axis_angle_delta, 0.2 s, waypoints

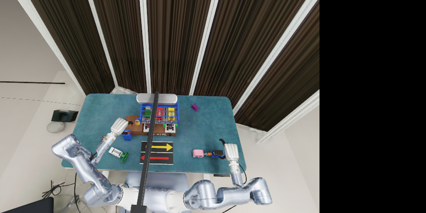R 337 -432 168, 39 55 -73, 88 1 48, 105, tips -29 68 130, -36 160 133, -34 77 77, -48 82 64, -65 80 58. L 409 185 258, 21 -54 -81, 82 -35 45, 34, tips -5 97 118, 12 122 147, 13 82 72, 32 78 72, 49 80 66. Camera -93 -35 1273, 56 3 -82, 5 -100 0

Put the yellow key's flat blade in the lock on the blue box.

left position: 1.1 0.3 0.0; rotation: -0.69 0.67 0.27 17.3; gripper: 3.1; thumb: 0.0 -0.1 0.1; index: 0.0 0.0 0.0
